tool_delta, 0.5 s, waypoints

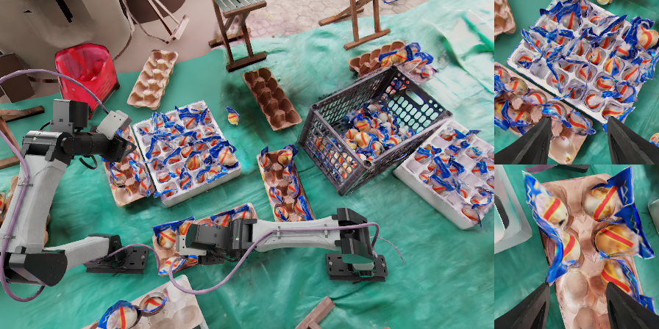R -120 825 155, -50 86 8, -9 -15 99, 47. L -344 674 425, 31 80 51, 85 0 -52, 46. Camera 966, 2 88 47, 100 -2 0

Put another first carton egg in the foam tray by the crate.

R517487510504503496501 L500500500500500500501
